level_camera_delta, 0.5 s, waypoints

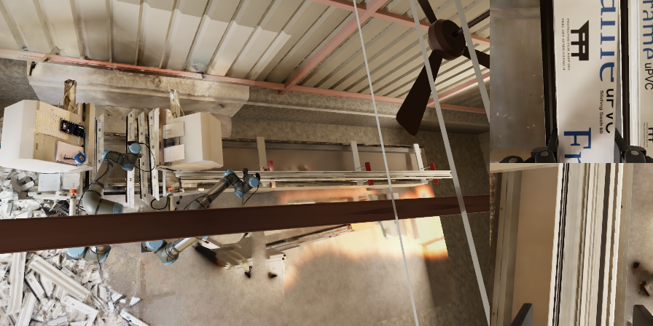R 913 2279 542, 12 94 32, 14 31 -94, 87. L 34 2452 654, -5 100 4, 99 5 9, 46. Camera 2652, 36 90 26, 93 -38 0

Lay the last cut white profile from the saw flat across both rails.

R533513509500505500501 L507540513497497497459
